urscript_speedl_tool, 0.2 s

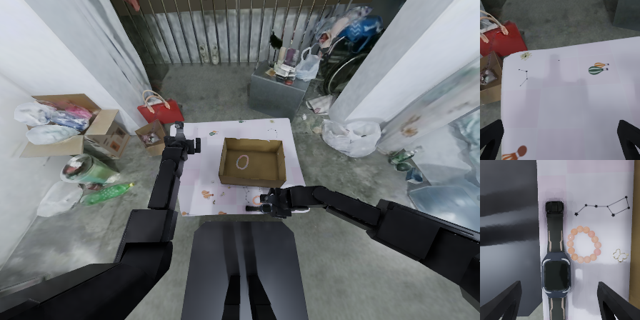R 128 604 121, -44 90 4, 4 -3 100, 66. L -252 505 399, -10 53 84, 99 14 3, 99. Base. Camera 688, 0 87 50, 100 0 0

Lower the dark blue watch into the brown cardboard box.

speedl(in_tool([-0.048, -0.050, 0.049, 0.16, 0.02, -0.15]), a=5) # right
rq_move(85) # right
speedl(in_tool([0.000, 0.000, 0.000, 0.00, 0.00, 0.00]), a=5) # left
rq_move(3) # left
set_base([0.000, 0.000, 0.00])
